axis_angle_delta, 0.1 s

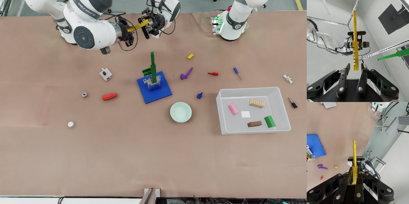R 248 -82 334, -68 30 -67, -73 -39 56, 18. L 228 -10 358, 67 -30 68, 74 38 -56, 40. Camera 871 50 1022, -35 -4 -94, 0 100 -4

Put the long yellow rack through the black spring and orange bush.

right rotation: 0.26 0.37 0.89 0.1; gripper: 0.0
left position: 0.2 0.2 0.1; rotation: -0.04 0.99 0.12 0.6; gripper: 4.0
